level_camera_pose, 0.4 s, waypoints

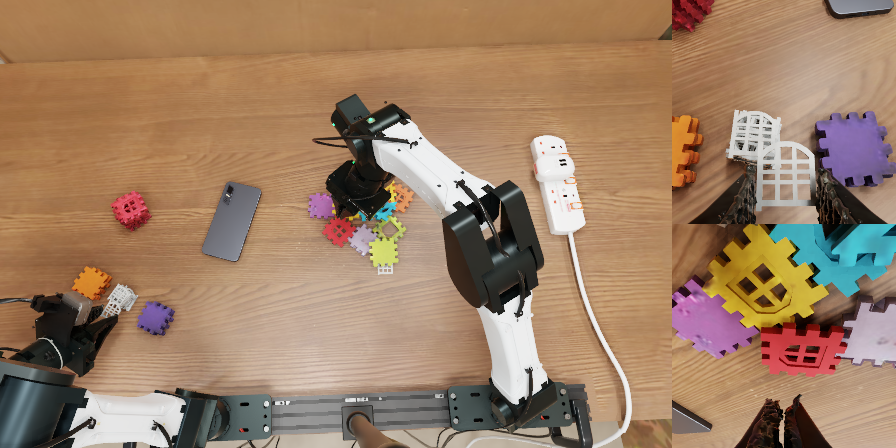R 5 843 316, -31 92 -23, 75 8 -66, 0. L -410 839 122, 41 66 63, 87 -8 -49, 27. Camera 908, -1 94 33, 100 1 0
R501711329469592477575508434000 L397710280541566563587492451027

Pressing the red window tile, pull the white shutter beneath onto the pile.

L392710281537567565587501450023
